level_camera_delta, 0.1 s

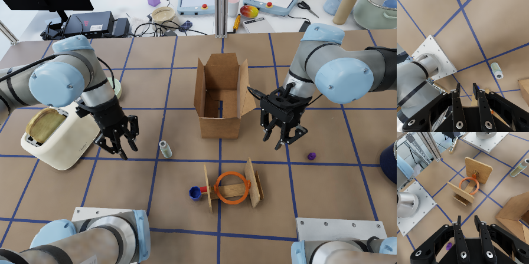R 173 610 303, -22 91 -34, -66 12 74, 39. L -255 584 274, 16 89 -42, 55 28 79, 36. Camera 775, -7 87 49, 100 8 0

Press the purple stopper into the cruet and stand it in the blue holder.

R519512506496489503499 L480491508504512499499
